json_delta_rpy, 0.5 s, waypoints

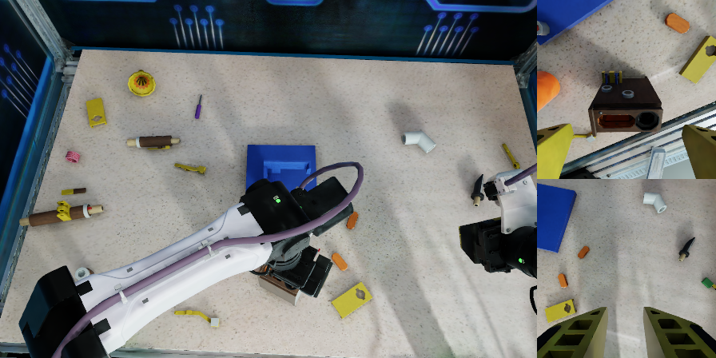R 245 -282 224, 54 15 -83, 26 -97 0, 27. L 200 10 137, 1 -7 -100, -45 -89 6, 90. Camera 34 34 826, 43 1 -90, 4 -100 1

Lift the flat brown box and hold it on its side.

{"right": {"position": {"x": 3.0, "y": -0.5, "z": 2.2}, "rotation": {"roll": -0.1, "pitch": -1.0, "yaw": -0.2}}, "left": {"position": {"x": -4.4, "y": -0.4, "z": -12.1}, "rotation": {"roll": 1.4, "pitch": 1.5, "yaw": 0.1}}}
